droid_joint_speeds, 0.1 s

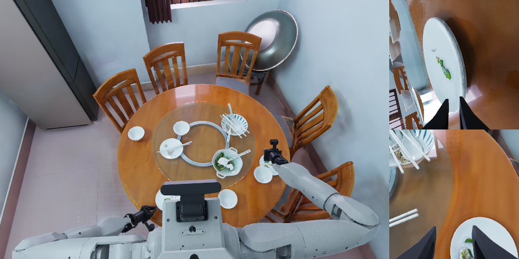R joints -51 -85 84 103 -92 -5 -19, 574 -502 205, 78 -1 -62, -2 -100 -1, 39. L joints 10 77 -76 -113 -51 4 -15, 291 221 51, 50 -68 -53, -30 43 -85, 11. Camera -82 3 1459, 56 -3 -83, -6 -100 0

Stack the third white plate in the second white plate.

[0.00, 0.00, 0.00, 0.00, 0.00, 0.00, 0.00, 0.55, -0.03, 0.38, 0.00, -0.28, 0.06, 0.01, -0.09, 0.88]
